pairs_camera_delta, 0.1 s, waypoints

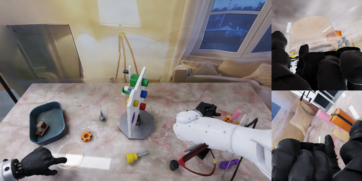R 407 137 721, 86 50 8, -33 69 -65, 36, tips -20 -127 181, -16 -176 185, -18 -134 104, -4 -136 98, 14 -135 95. L -323 324 628, 63 68 38, 55 -73 41, 31, tips 8 133 195, 9 175 184, 1 131 108, 14 131 99, 30 132 94. Camera 720, 0 -71 -71

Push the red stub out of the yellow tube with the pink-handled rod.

R: position x=+2 y=-33 z=-2 rotation rx=+1.1 ry=-0.2 rz=+3.2 grip=+3 thumb thumb_x=+1 thumb_y=+0 thumb_z=+0 index index_x=+1 index_y=+1 index_z=+0 | L: position x=-1 y=+2 z=+0 rotation rx=-0.3 ry=+0.2 rz=-0.6 grip=+2
